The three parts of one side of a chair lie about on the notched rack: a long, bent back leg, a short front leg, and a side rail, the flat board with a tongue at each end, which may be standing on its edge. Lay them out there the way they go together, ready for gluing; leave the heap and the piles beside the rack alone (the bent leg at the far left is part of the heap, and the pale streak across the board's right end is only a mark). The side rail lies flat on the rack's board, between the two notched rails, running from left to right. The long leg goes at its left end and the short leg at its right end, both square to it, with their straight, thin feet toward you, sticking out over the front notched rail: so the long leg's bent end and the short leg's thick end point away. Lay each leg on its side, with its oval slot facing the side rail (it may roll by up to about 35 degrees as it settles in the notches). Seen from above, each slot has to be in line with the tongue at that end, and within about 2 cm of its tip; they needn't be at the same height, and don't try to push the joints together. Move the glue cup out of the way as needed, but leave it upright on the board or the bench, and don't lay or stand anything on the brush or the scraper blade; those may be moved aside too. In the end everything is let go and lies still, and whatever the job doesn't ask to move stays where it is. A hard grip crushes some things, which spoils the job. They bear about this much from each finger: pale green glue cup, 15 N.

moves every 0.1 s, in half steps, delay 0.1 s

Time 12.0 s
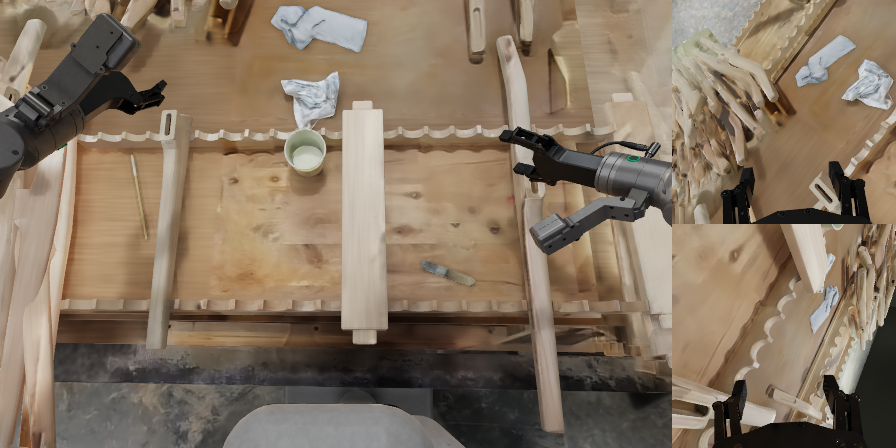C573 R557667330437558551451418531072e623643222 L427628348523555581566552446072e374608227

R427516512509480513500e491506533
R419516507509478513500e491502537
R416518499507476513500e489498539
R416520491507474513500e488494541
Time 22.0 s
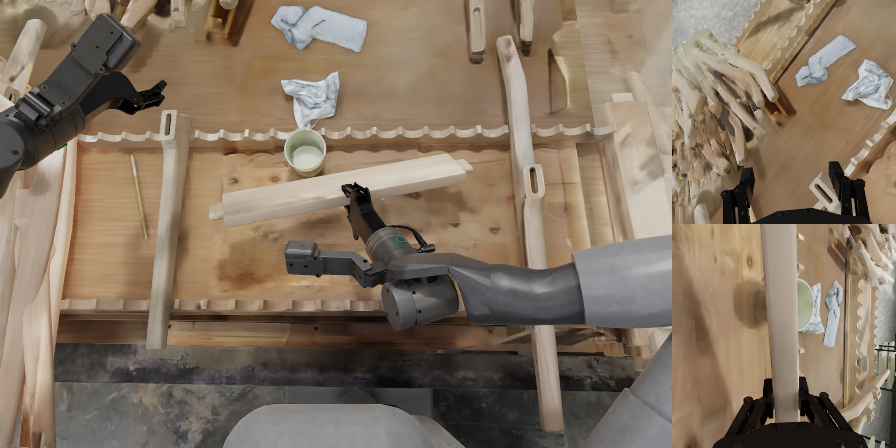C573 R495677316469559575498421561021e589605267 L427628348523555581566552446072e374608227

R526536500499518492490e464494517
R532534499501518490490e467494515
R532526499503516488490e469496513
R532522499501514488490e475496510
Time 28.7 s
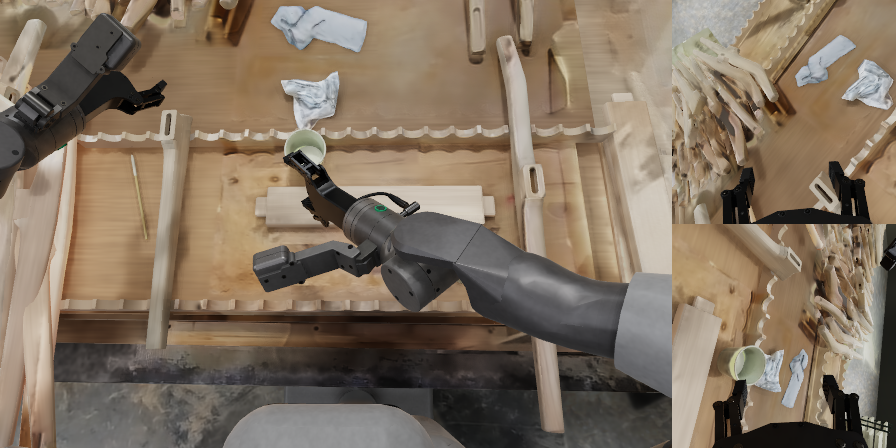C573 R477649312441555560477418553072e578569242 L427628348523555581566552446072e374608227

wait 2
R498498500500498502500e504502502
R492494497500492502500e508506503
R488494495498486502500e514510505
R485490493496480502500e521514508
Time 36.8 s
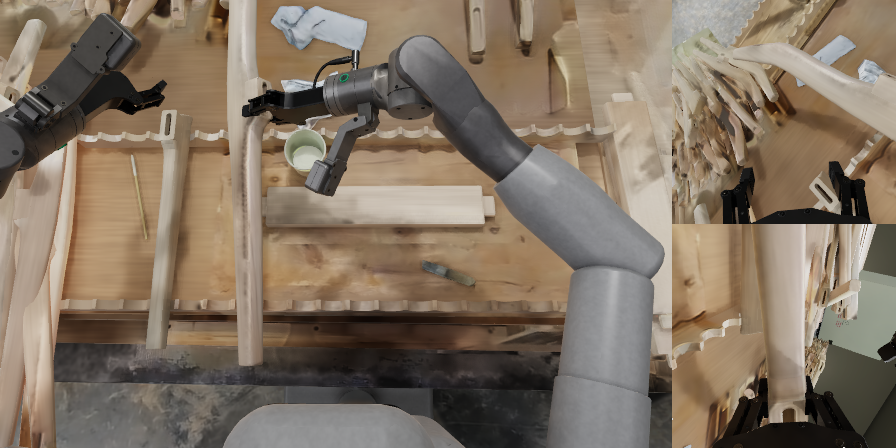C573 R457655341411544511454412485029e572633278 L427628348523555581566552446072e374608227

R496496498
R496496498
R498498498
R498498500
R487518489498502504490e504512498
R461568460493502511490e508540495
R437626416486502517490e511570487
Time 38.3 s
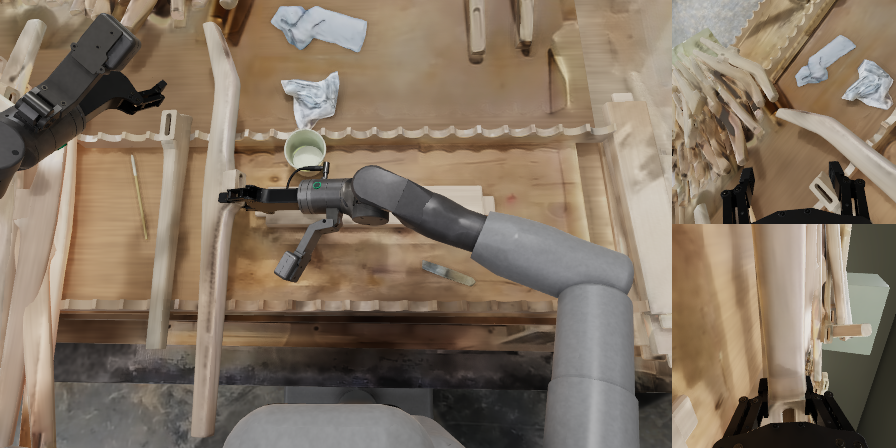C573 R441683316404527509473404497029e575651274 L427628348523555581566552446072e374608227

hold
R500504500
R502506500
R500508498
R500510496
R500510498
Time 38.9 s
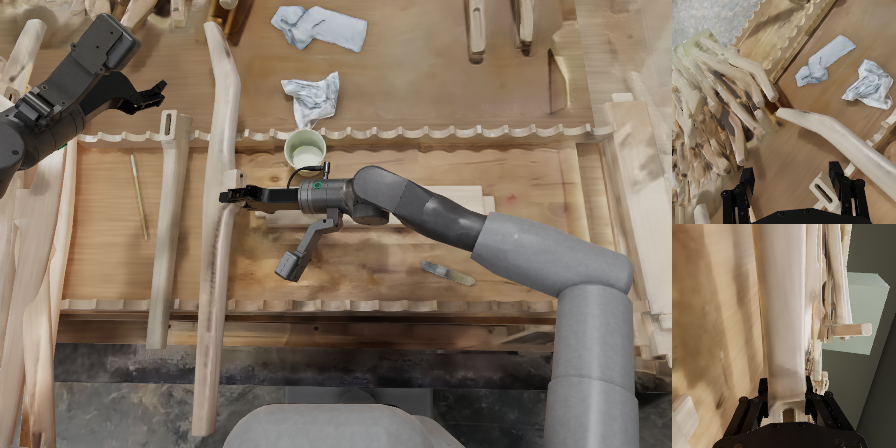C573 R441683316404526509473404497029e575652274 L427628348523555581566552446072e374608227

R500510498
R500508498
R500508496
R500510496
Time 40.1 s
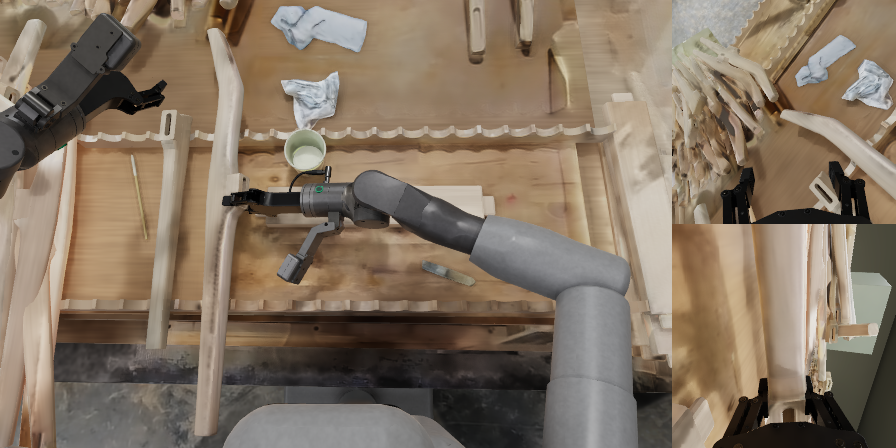C573 R441687316404527509473404498029e575653273 L427628348523555581566552446072e374608227

R500508496
R498508496
R498510498
R500510496
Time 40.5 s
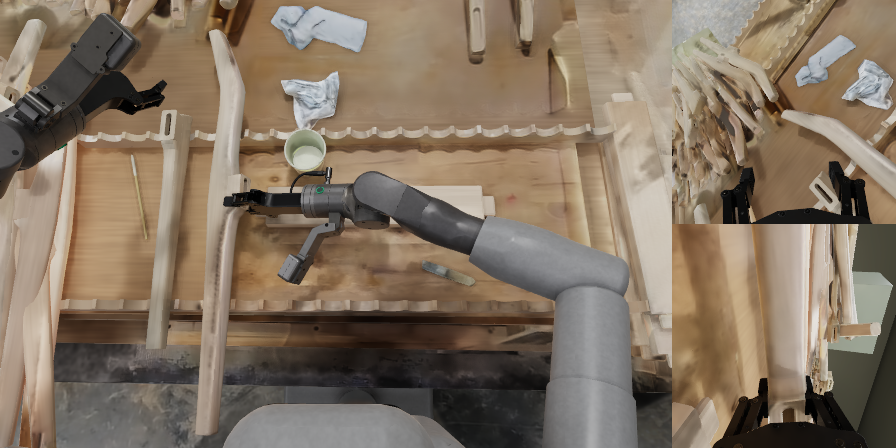C573 R441688316404526509473404498029e574654273 L427628348523555581566552446072e374608227

R500508496
R500508496
R500508498
R500510498
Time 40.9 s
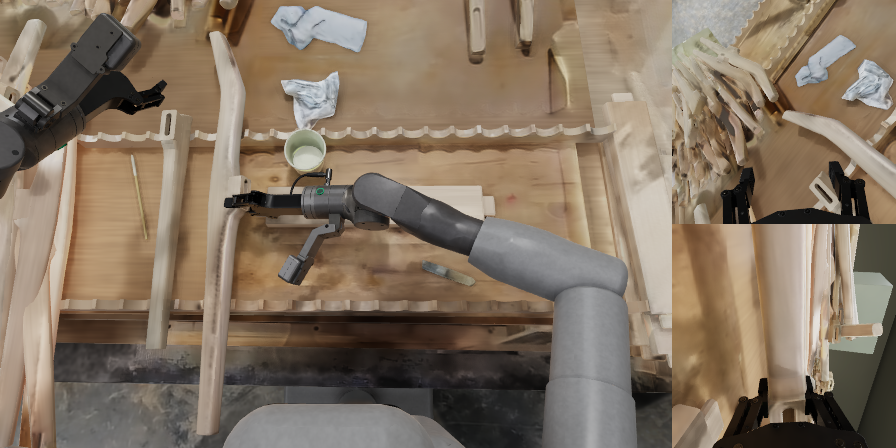C573 R441689316404527509473404498029e574654273 L427628348523555581566552446072e374608227

R498508498
R498508496
R498508496
R500506496
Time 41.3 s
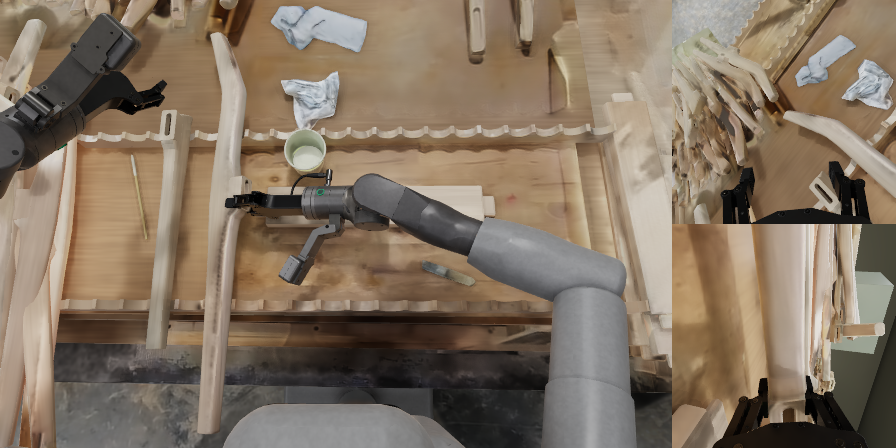C573 R441690316404526509473404498029e574655273 L427628348523555581566552446072e374608227

R500506496
R498508496
R500508498
R500508498
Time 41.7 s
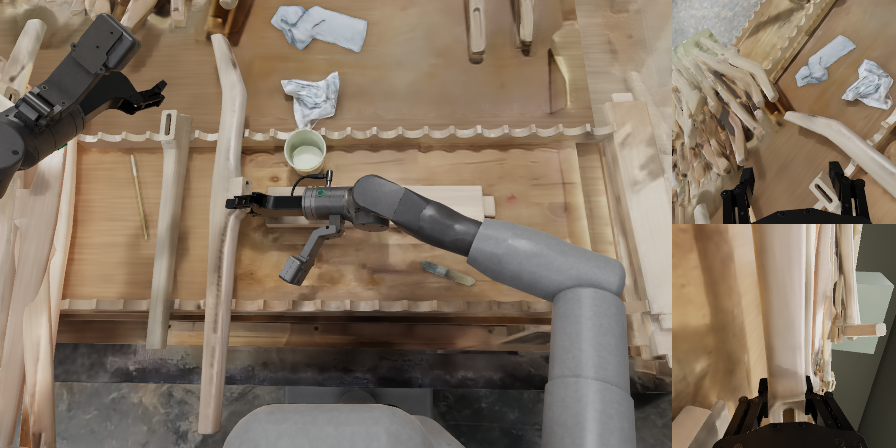C573 R441691316404526509473404498029e574655273 L427628348523555581566552446072e374608227

R500508496
R500510496
R500512498
R500512498
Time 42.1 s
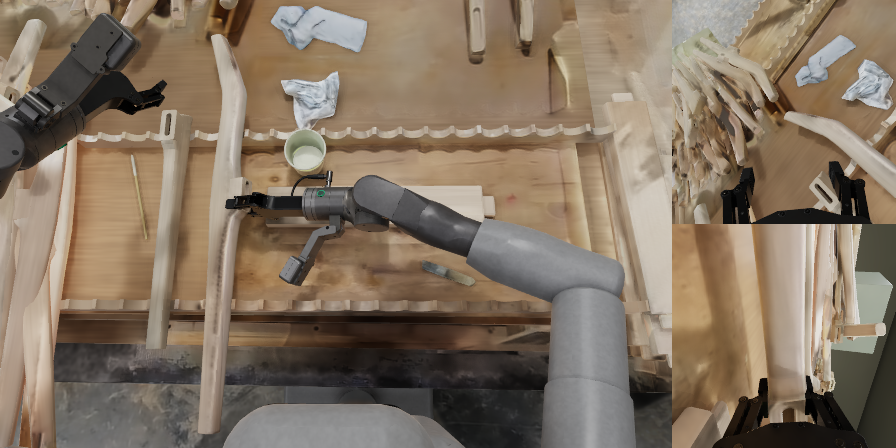C573 R441691316404526509474403498029e574655273 L427628348523555581566552446072e374608227

R500512496
R500508496
R500506496
R500506496
R500506496
R500506496
R500506496
R500506498
R500504498
R500504498
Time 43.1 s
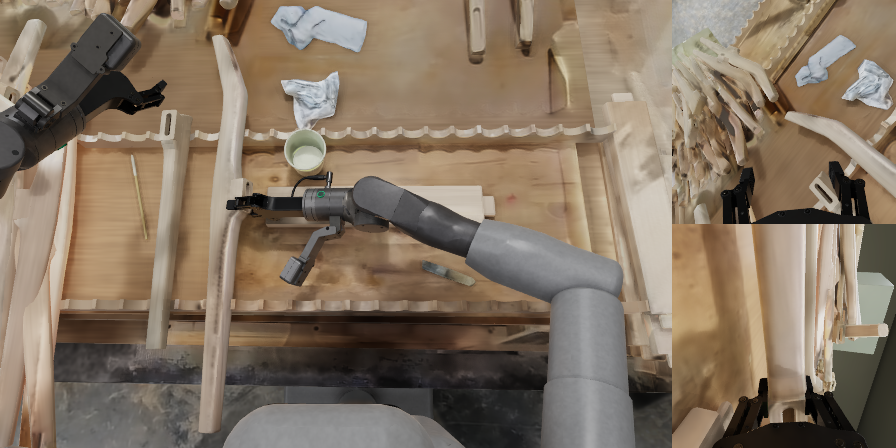C573 R441692316404526509474404497029e573656273 L427628348523555581566552446072e374608227

R500504498
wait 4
R500502498498500500514
R500502498498500500514
R500502500500500498512
hold
R502502504
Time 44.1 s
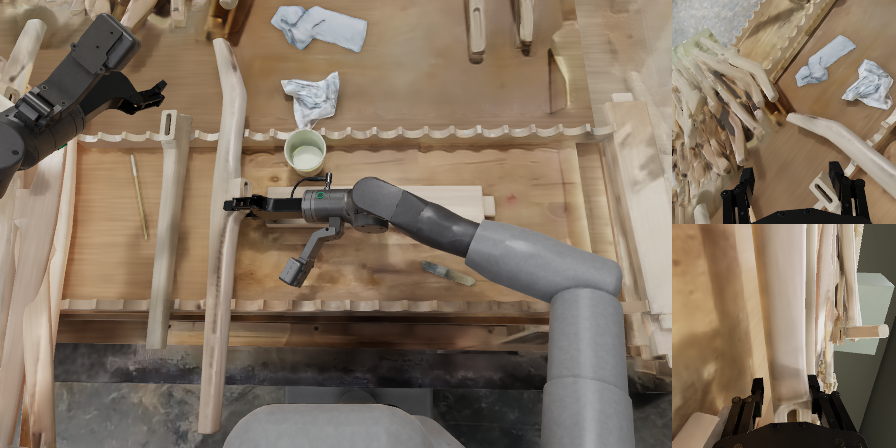C573 R441692315404526509473404498041e574656273 L427628348523555581566552446072e374608227

R502502504
R502502504
R502502504
R504502504
R502500504
R502500504
R502502504
R504500504
R504500504
R502500504
R502500504
R502500504
R506496501
R508490499
R516486497
R522484500
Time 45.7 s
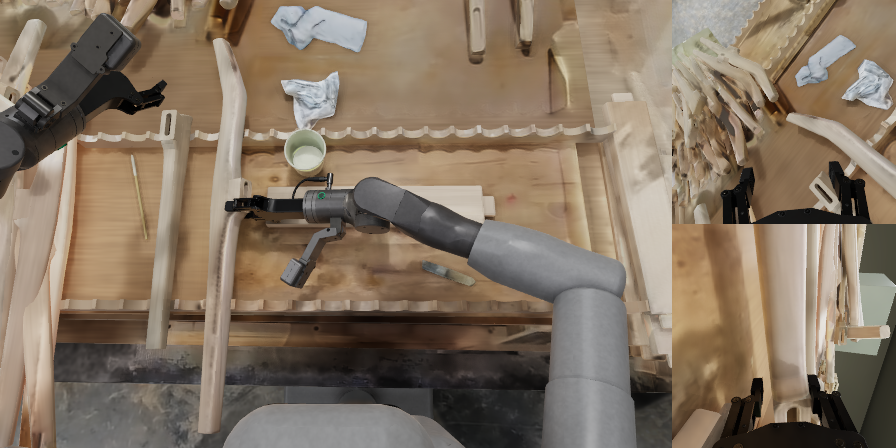C573 R443692314404528509472404498042e576655272 L427628348523555581566552446072e374608227

R526482500
R526480498
R526480498
R518480500
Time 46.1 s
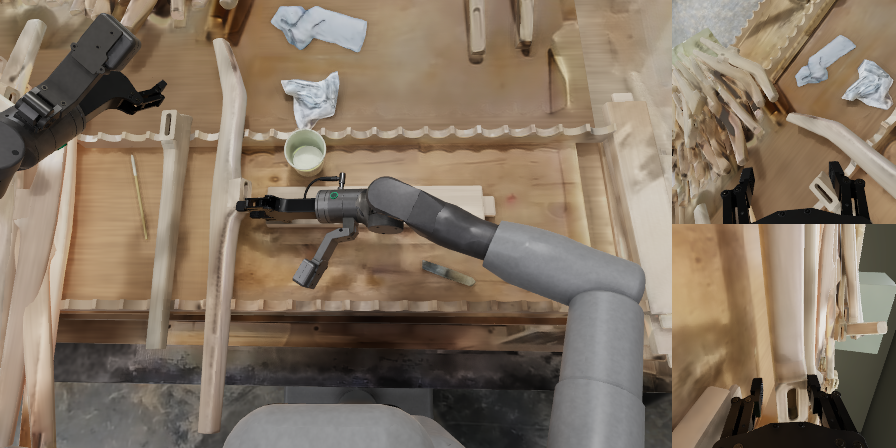C573 R449691314404528509472404498042e581653271 L427628348523555581566552446072e374608227

R542454498
R569426494
R578408499502500504530
R575404494502498504530
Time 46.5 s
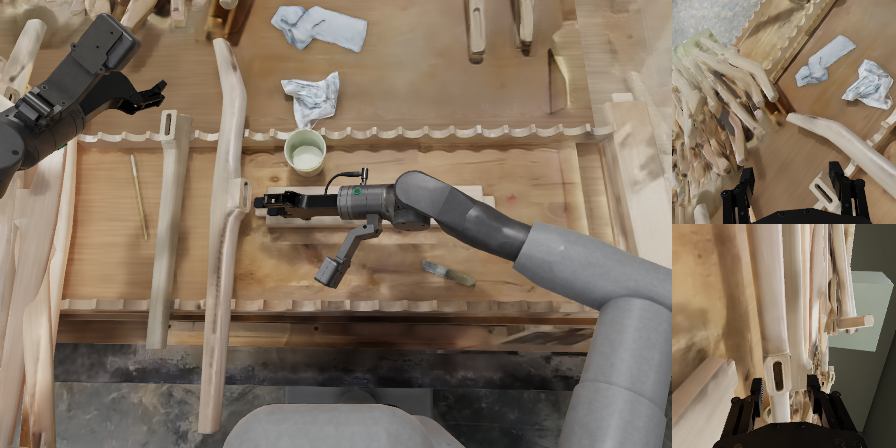C573 R461681313404528509472404499053e590648267 L427628348523555581566552446072e374608227

R542436498502500502519
R512470503
R496490498
R496490500
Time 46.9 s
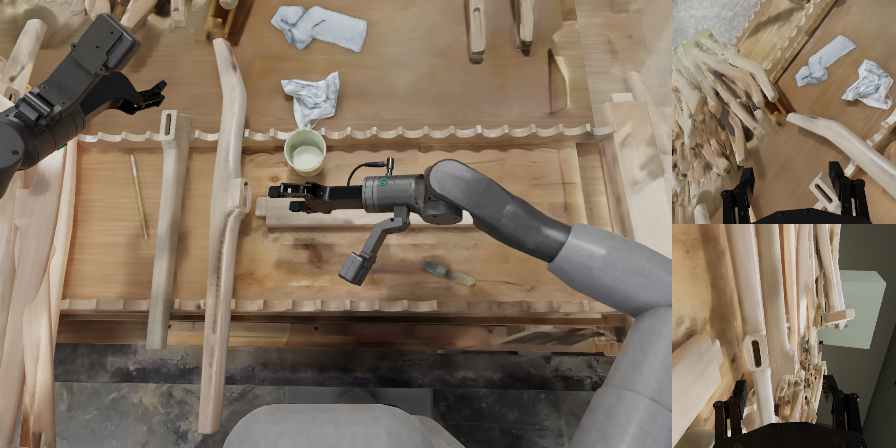C573 R467674313404528509472404499071e597644264 L427628348523555581566552446072e374608227

R496490500
R498490500
R498490500
R498494500
hold
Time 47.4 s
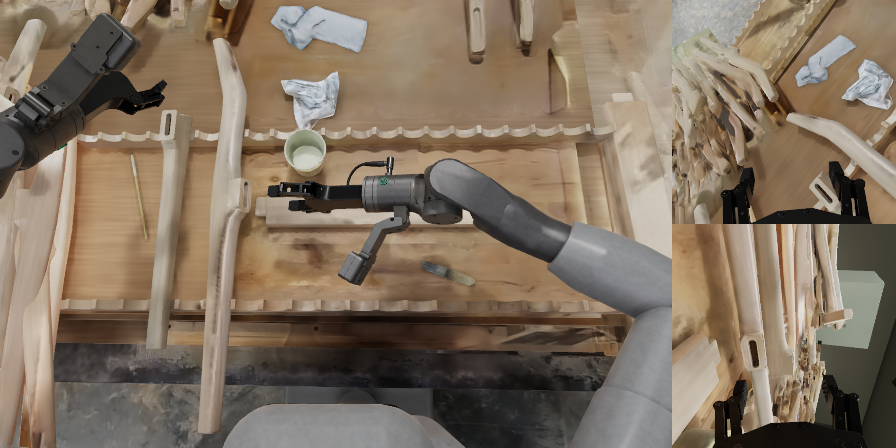C573 R466673313404527509472404499071e597644264 L427628348523555581566552446072e374608227

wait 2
L502498500500502502500e500498500
L504494504504504502500e500500500
L505490510510508505500e498502498
L507488511515512509500e498504496
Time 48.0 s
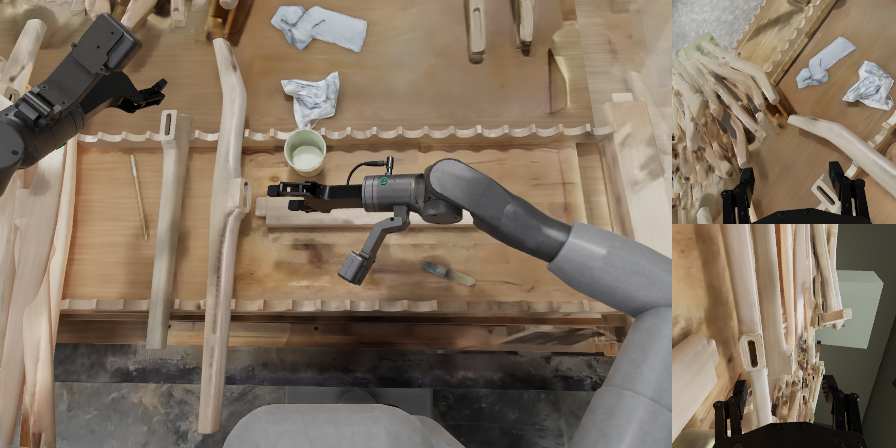C573 R466673313404527509473404499071e597644264 L428627349525552582563555446072e374608227

L511488509517518514500e497506494
L517488508519522518500e497506494
L520492506520526522500e497508492
L526500498522530526500e495510490
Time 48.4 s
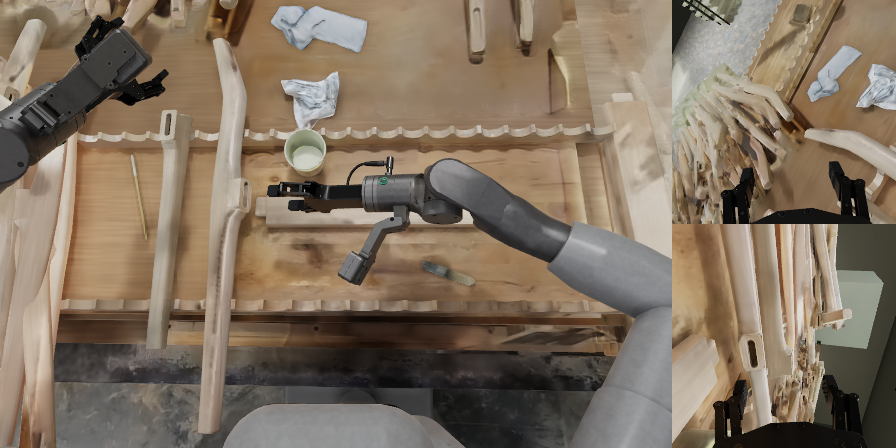C573 R466673313404527509473404499071e597644265 L431624351532543584546570446072e373609226

L531508489522534528500e495512490
L534522479517540534500e495512490
L534536473515542539500e495512490
L531550465514542543500e495512490
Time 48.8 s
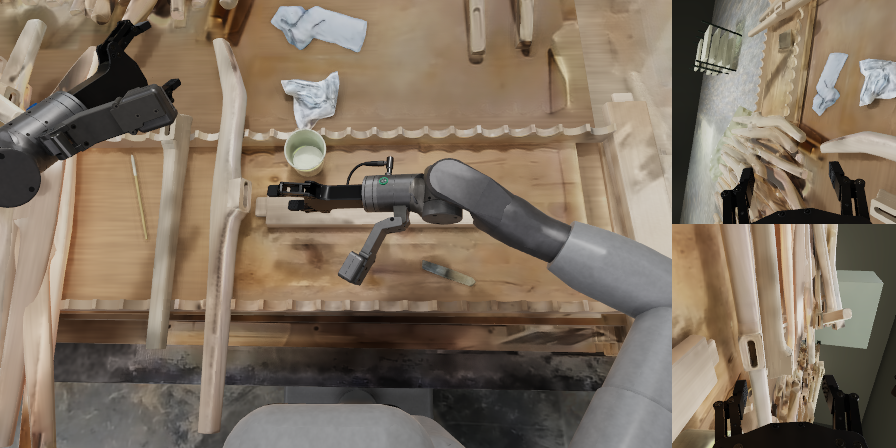C573 R466673313404527509473404499071e597644265 L438627348545541580511586450072e372612224

L528566454510544547500e495514490
L519582447505546553500e495516490
L505594444503546554500e495516492
L491604441501544556500e495516490
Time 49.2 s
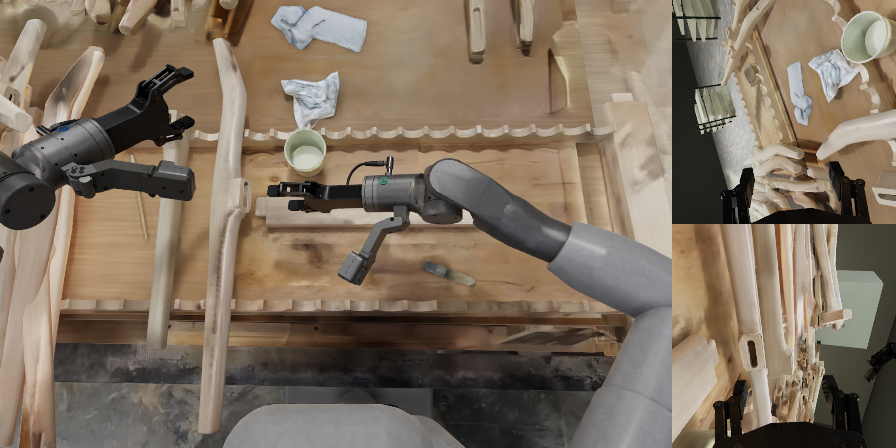C573 R466673313404527509473404499071e597644265 L442643338552555566462584460072e371615222

L477608438497542558500e495514490
L463606439495540558500e497514492
L451600442493538558500e497514492
L440592447493534556500e497514494
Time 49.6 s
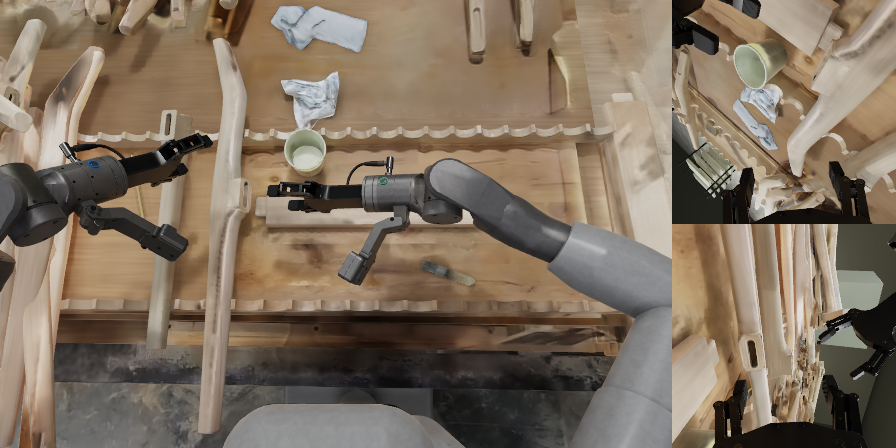C573 R466673313404527509473404499071e597644265 L435665325540577550421556477072e370618220

L434582452494530552500e497514494
L432572456492528547500e497512494
L435556464492524543500e498510498
L440544473493518538500e498508498
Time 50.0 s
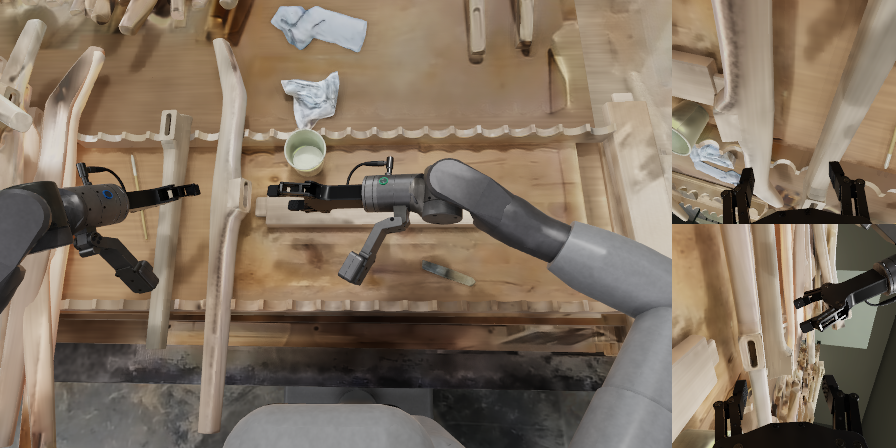C573 R466673313404527509473404499071e597644265 L421680316519590539403523494072e370620219

L450534478493514530500e498506498
L463524483496510522500e498506498
L477512490497506512500e500504498
L490504497e500502500
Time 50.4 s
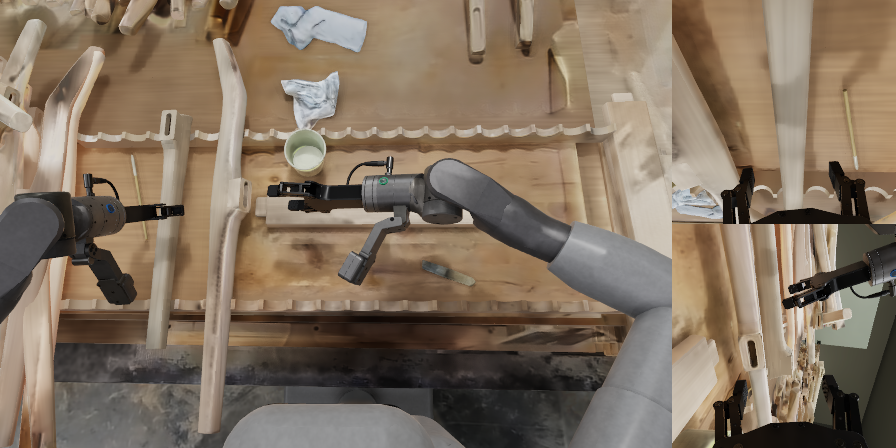C573 R466673313404527509473404499071e597644265 L413685312508593535400508502072e370621219

L494500501
L496502502
hold
hold
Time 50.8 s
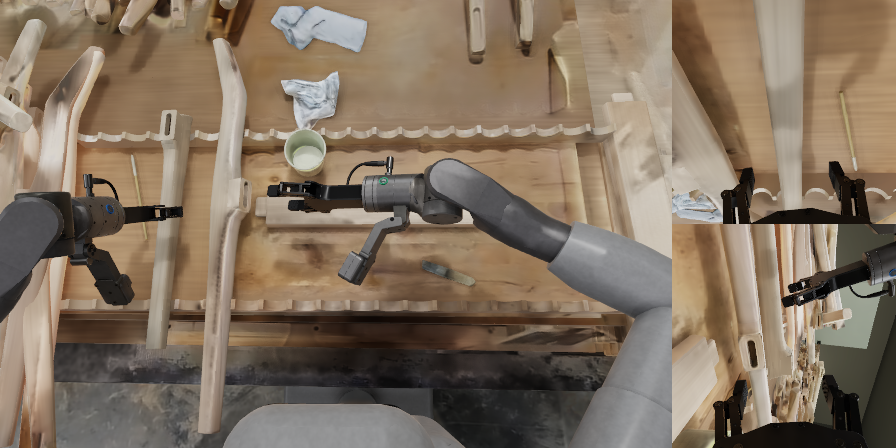C573 R466673313404527509473404499071e597644265 L413685312508594534400508502072e370621219

hold
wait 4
L502512500500500504482
L504522502499500506482
L508530499497500506489
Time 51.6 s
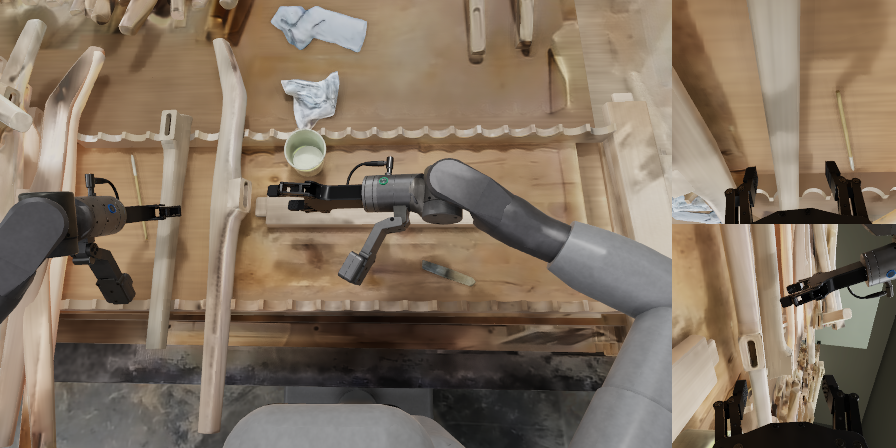C573 R466673313404527509473404499071e597644265 L413687313505594535400505501056e370619220

L506526499497500506500
L506526501
L503526506
L501530506
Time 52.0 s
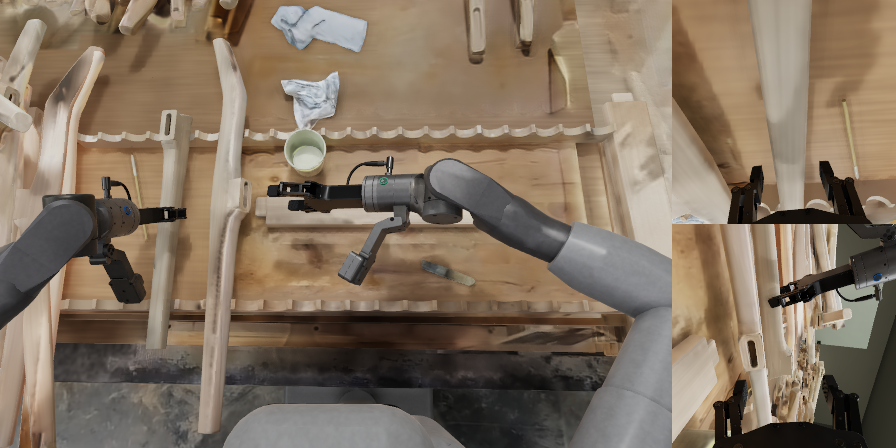C573 R466673313404527509473404499071e597644265 L413692314502594534400502501055e371615223

L501526506
L502518502
L502510502
L502504500500500500460
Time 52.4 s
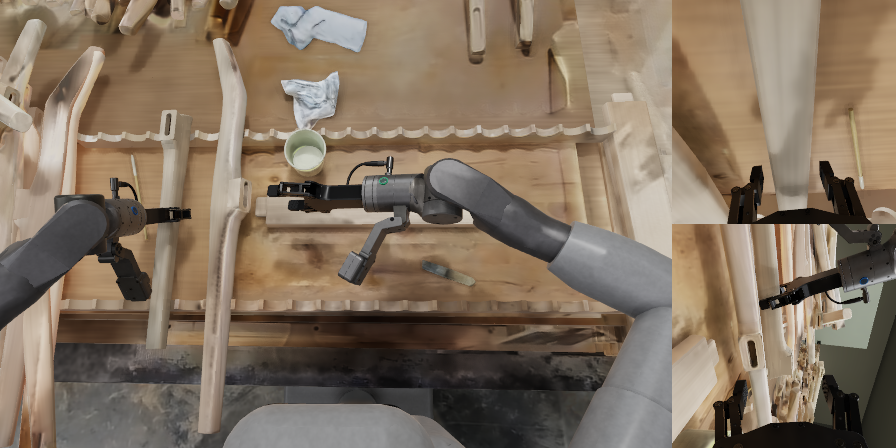C573 R466673313404527509473404499071e597644265 L414696315502594534400502501055e372614225

L500502500500500500460
L500500500500500500460
L500500500500500500472
L500500500500500498472
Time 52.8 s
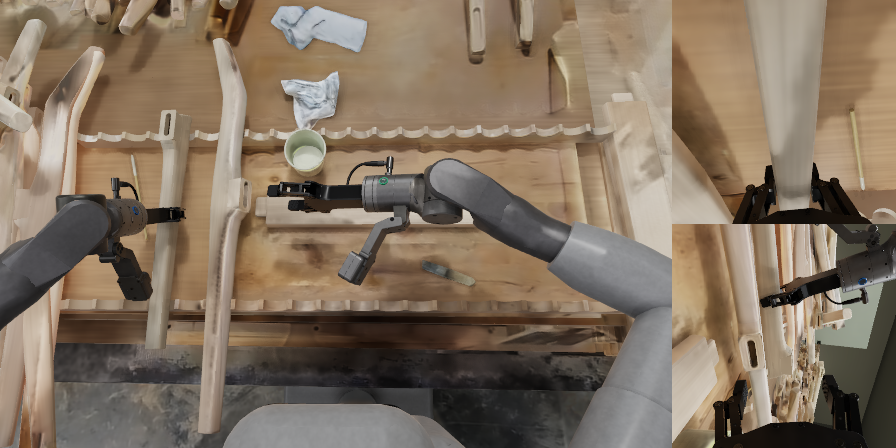C573 R466673313404527509473404499071e597644265 L414696315502594534400502501029e372614225

L500500500500500498472
L500480500
L500458500
L502436504
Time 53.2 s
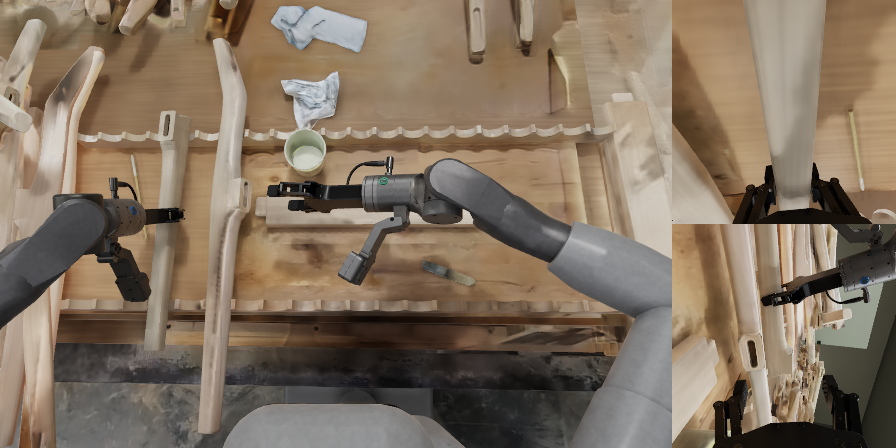C573 R466673313404527509473404499071e597644265 L414693314503594533400503501029e372613224

L501426506
L499450508
L497476508
L500494502
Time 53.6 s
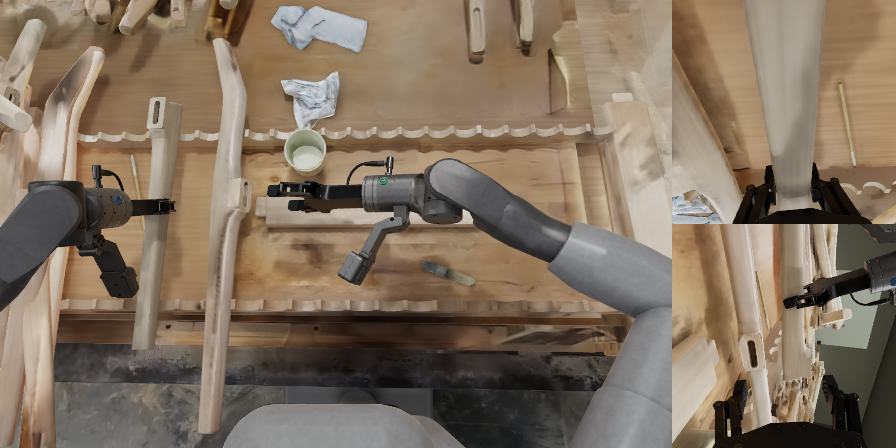C573 R466673313404527509473404499071e597644265 L413684315503594534400502501029e372611223

L502496502
L502496502
L502496502
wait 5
L508494505502500498490e500498502
L529478515505500492490e501496506
L560456525510502483490e505492512
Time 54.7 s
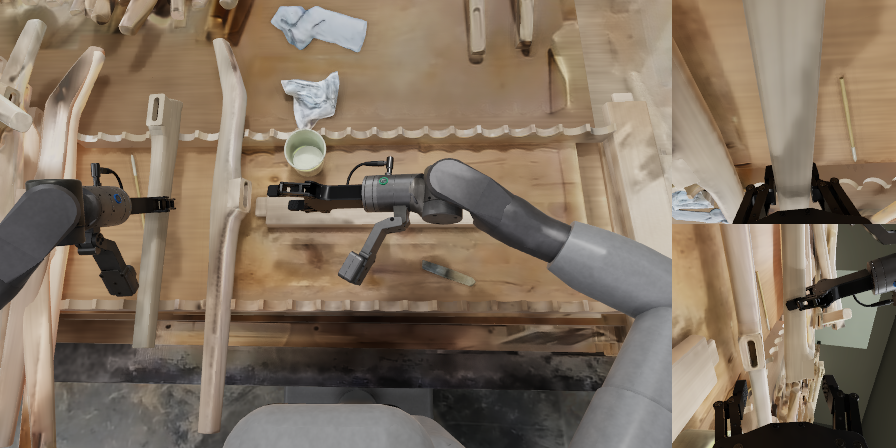C573 R466673313404527509473404499071e597644265 L416682316505593536400505501029e373611224

L587434534512504475490e507488517
L609416536513506467490e508486523
L623404535515506463490e510488527
L630396527515508461490e510490529
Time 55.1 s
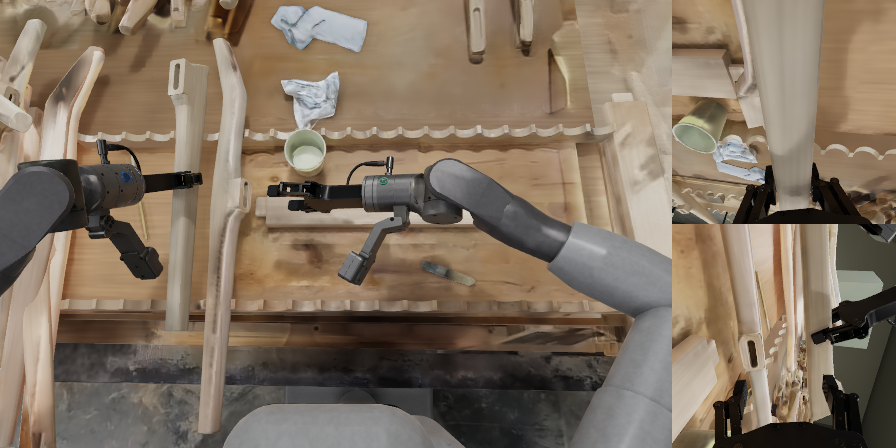C573 R466673313404527509473404499071e597644265 L438665324528586544404528505029e374608228

L631392517513510461490e512492529
L622396509509510463490e512492529
L604408499507510466490e510496527
L579428497506508474490e506498519
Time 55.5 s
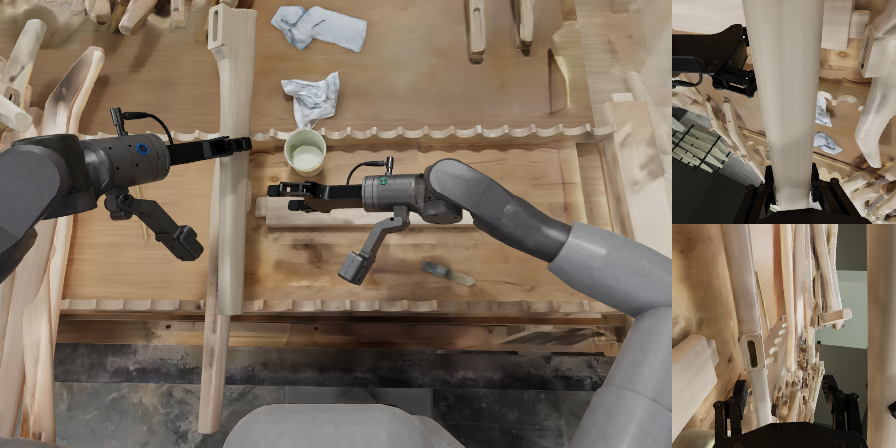C573 R466673313404527509473404499071e597644265 L464643325553571547416552515029e376607233

L547458496503506484490e505500512
L518486498501502494490e501500506
L502500500
hold
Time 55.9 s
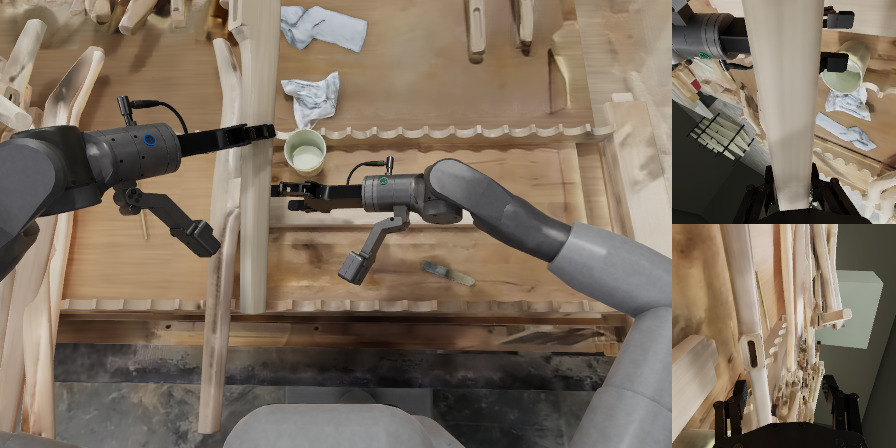C573 R466673313404527509473404499071e597644265 L469637325558566547420557518029e377607234

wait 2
R505494510502500498500e500492502
R519474538505500490500e497470510
R540444574508502483500e495442516
R556404599514506481500e495420516
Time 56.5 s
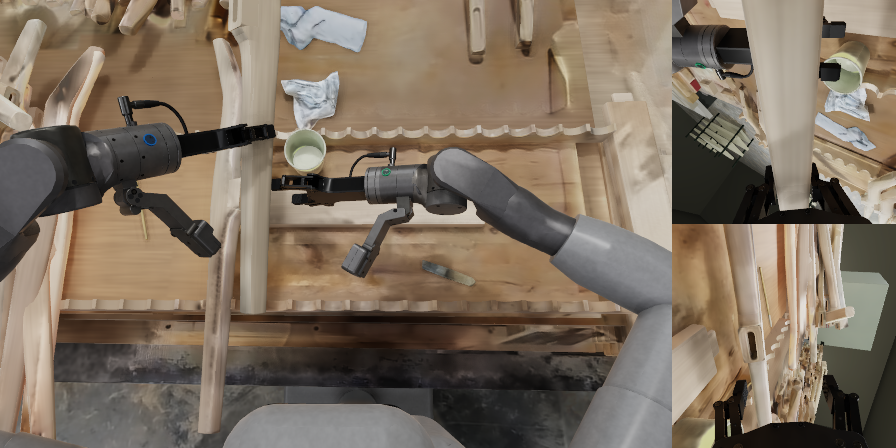C573 R470668319406533509467406497071e596638266 L469638325558566547420557518029e377607235

R567372604518506479500e495406512
R570350592520506482500e494402505
R566344574521506486500e494408497
R554366549519504490500e495424492
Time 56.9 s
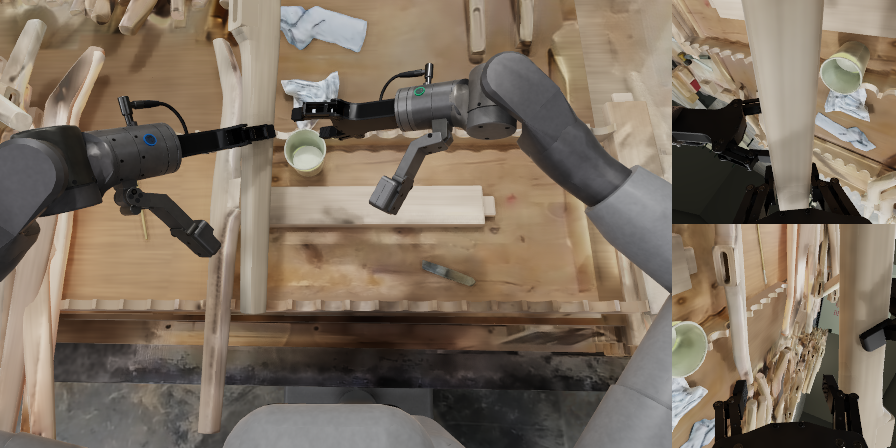C573 R484641337411543516455412488071e595622267 L469638325558567547420557518029e377607235

R534412527513504493500e497452494
R515464511506502497500e498480496
R504492502
hold
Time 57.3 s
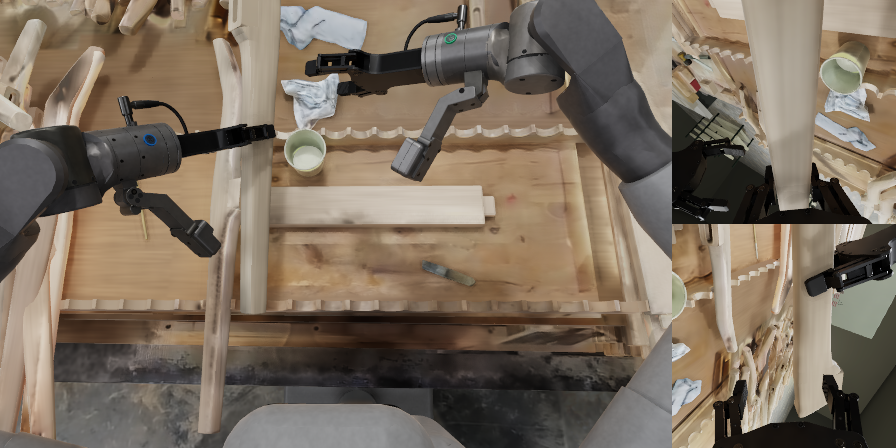C573 R488630340413545520452414483071e593613267 L469638325558566547420557518029e377607235

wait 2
R479492492498498496500e486482505
R432484470497496484500e457444512
R404480451496496474500e433414510
R424484453500498476500e442424503
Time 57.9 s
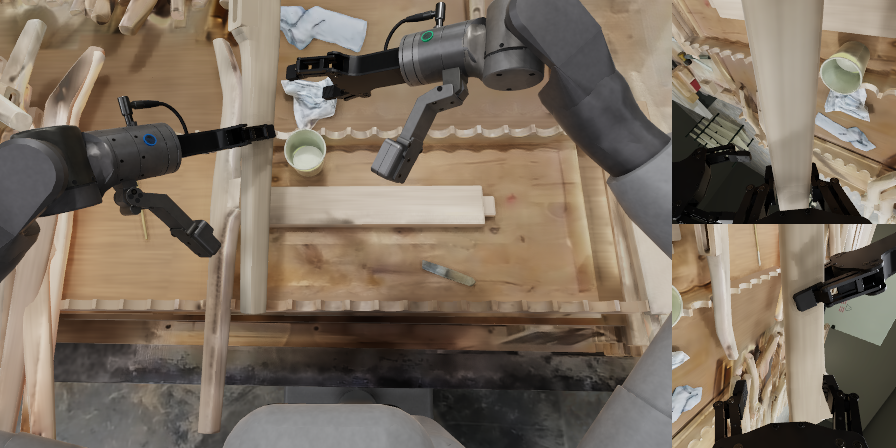C573 R476628334417554516444418485071e589607268 L469638325558566547420557518029e377607235

R468494481503500488500e474462498
R496500498
hold
hold
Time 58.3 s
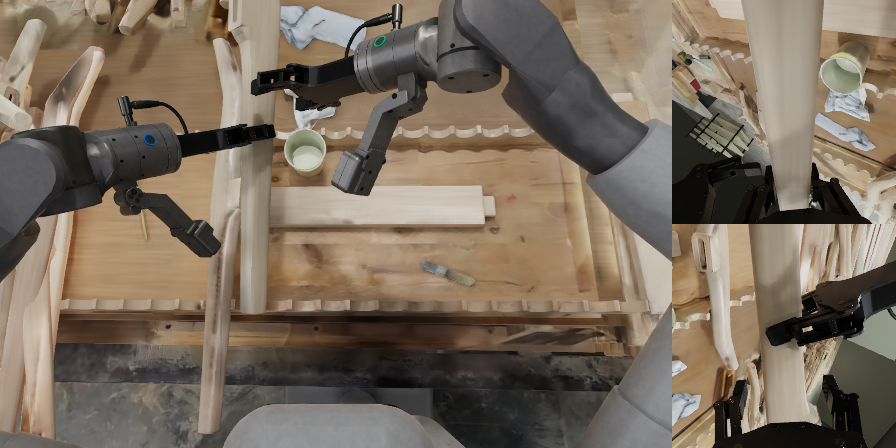C573 R472627332420558517440422484071e582600269 L469638325558566547420557518029e377607235

hold
R483512507e485502509
R452534518498500500500e458510522
R444544517e451516528
R469530509e473512516
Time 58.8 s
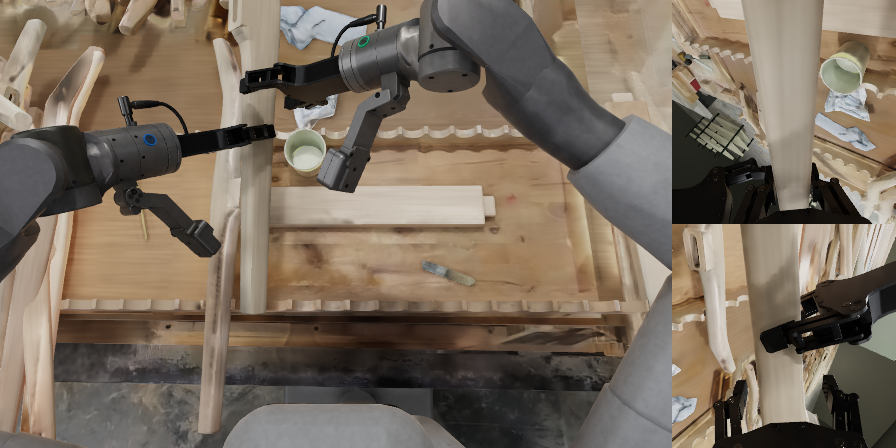C573 R465632334420558517440422484071e579601270 L469638325558566547420557518029e377607235

R494510503
hold
hold
hold
R500502500500500500460
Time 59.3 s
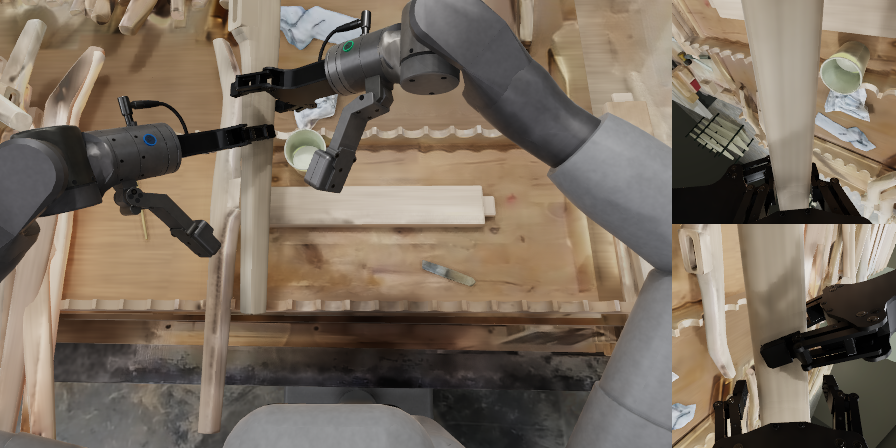C573 R464633335420558517440422484071e577602272 L469638325558566547420557518029e377607235

R500502500500500500460
R500502500500500500460
R500500500500500500460
R500498500500500500460
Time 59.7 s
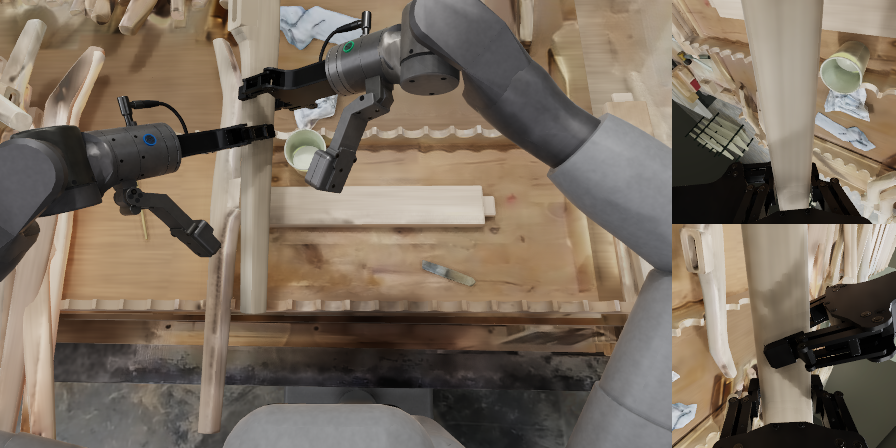C573 R465633335420558517440422484046e577602272 L469638325558566547420557518029e377607234

R500498500500500500460
R500500500
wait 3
L500500500500500500540
L500500500500500500540
L500500500500500500537
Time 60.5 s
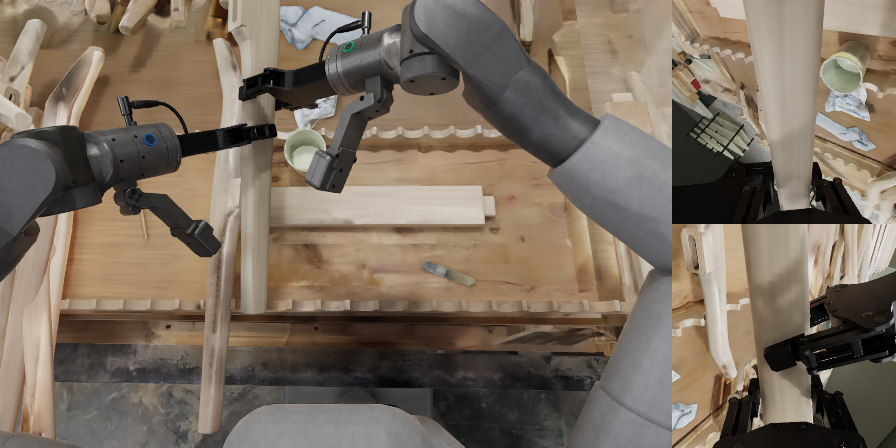C573 R465634335420558517439422485046e577602272 L469637325558566547420558518055e377607234

L500500500500500500517
L500500500500500500505
hold
hold
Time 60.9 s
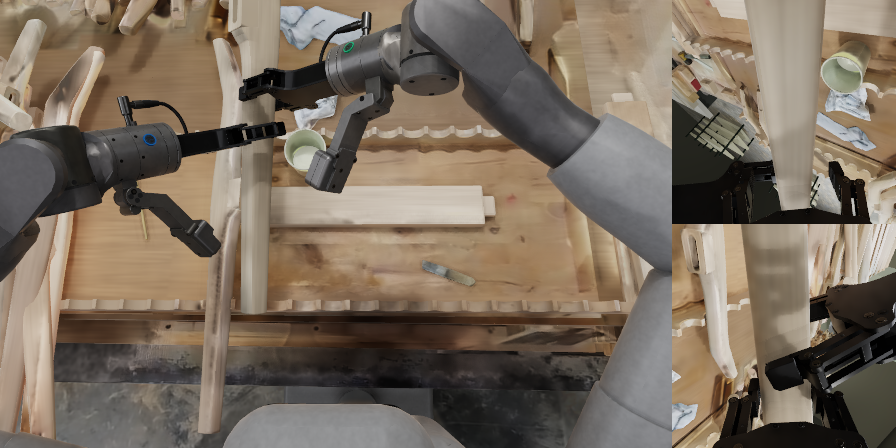C573 R465634335420558517439422485046e577602272 L469637325558566547420558518072e376608233

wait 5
L485482493500498500500e493506487
L452444472500494496500e479522460
L430412454505492492500e471538439
L443422459509494493500e476538448
L476462480506498497500e490520477
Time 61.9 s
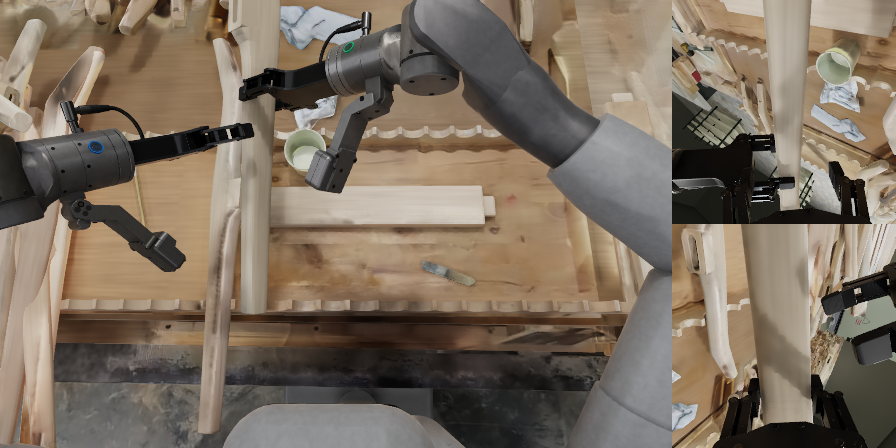C573 R465634335420558517439422485046e577602272 L459625318559563550422561515072e373611227

L494492495
hold
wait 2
R518512500499500494490e506496497
R570548500498502478490e527488484
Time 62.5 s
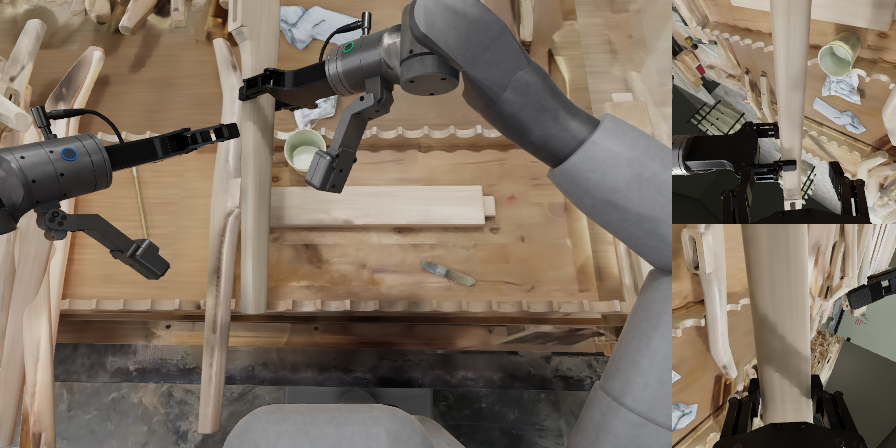C573 R465634335421559516439423485046e579601270 L458624317559563551422561516072e372613225

R647594499498508456490e555480467
R718628489495512441490e581476447
R768640463488514433490e594476430
R797642427478514432490e600484416
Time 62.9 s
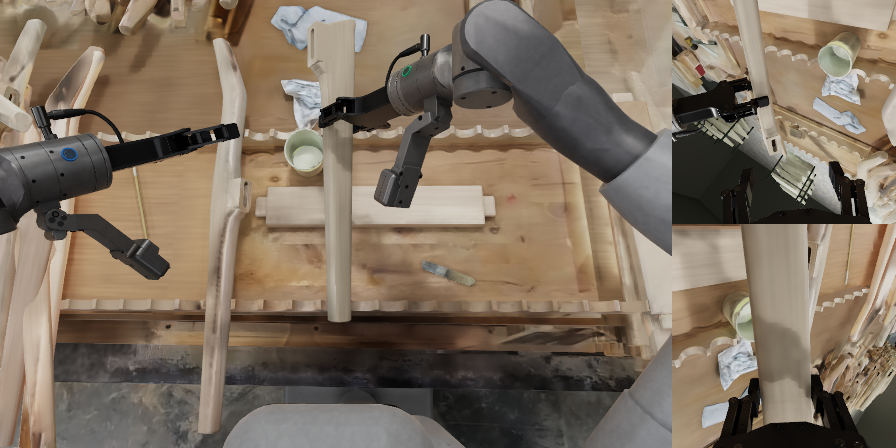C573 R506658331451586517413452493046e591598261 L458624317559563551422561516072e372613225

R795632389471512437490e599496406
R767618359467508445490e591508402
R716598342465504459490e578518406
R660578349468500471490e563524417
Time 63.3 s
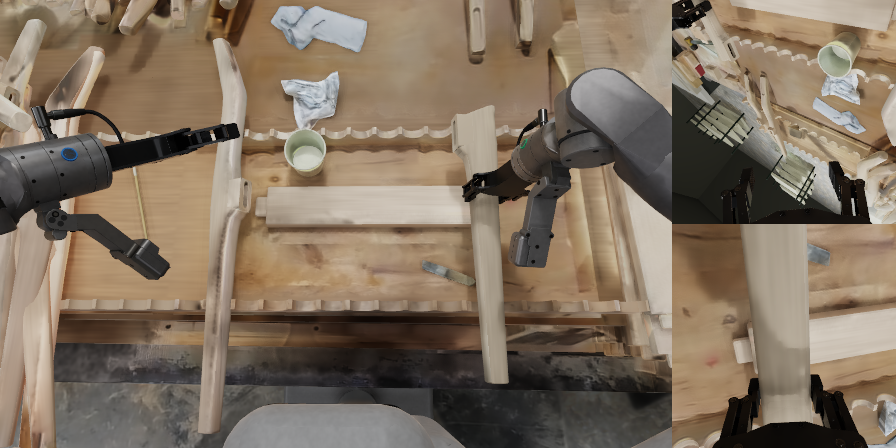C573 R561682305490599498401490504046e608599244 L458624317559563551422561516072e372613225

R605558379475498482490e544524436
R555534424485496491490e525516462
R521514468494498495490e509506485
R507504491
